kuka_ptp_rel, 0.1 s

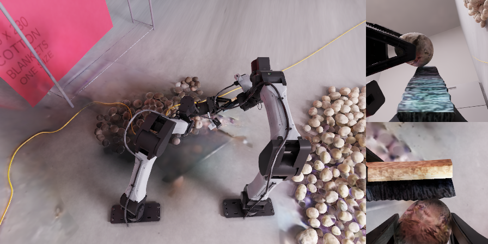R joints -4 94 97 -72 -2 -27, 369 -246 230, 37 2 -93, 38 -92 13, 45. L joints -33 129 75 70 50 99, 395 -179 208, 10 -98 17, 37 -13 -92, 23. Camera -166 25 929, 55 0 -84, -4 -100 -2

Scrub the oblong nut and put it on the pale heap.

R: PTP_REL {A1 2.08, A2 -1.35, A3 -2.14, A4 0.97, A5 0.86, A6 2.61}
R: GRIP(0.0)
L: PTP_REL {A1 -0.17, A2 0.12, A3 0.57, A4 -0.54, A5 -0.09, A6 0.23}
L: GRIP(0.0)
